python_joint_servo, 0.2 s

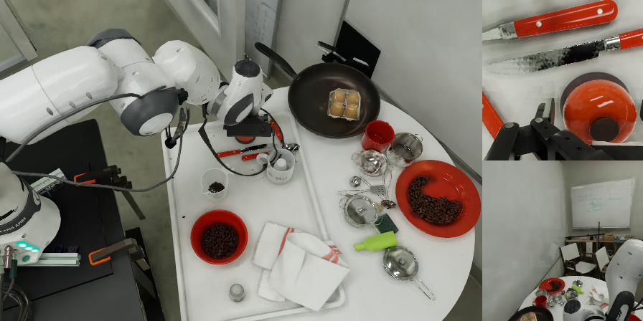R joints 11 82 10 -73 -21 154 -38, 603 215 18, -1 0 -100, -94 34 1, 85. Camera 338 -471 1252, 16 43 -89, 94 -34 0
arm.servo_j([0.188, 1.437, 0.166, -1.266, -0.371, 2.689, -0.665])
arm.gripper.move(0.085)

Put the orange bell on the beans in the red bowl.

arm.servo_j([0.200, 1.452, 0.162, -1.241, -0.373, 2.687, -0.659])
